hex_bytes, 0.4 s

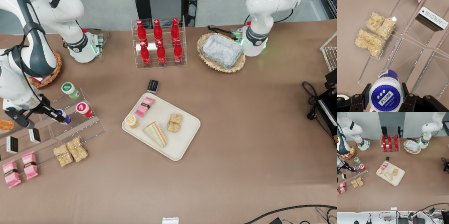R -531 820 324, 0 100 0, -84 0 55, 55. Camera 1051, -4 92 38, 100 4 0

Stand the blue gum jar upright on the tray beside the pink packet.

7E77EE79A800800800D53
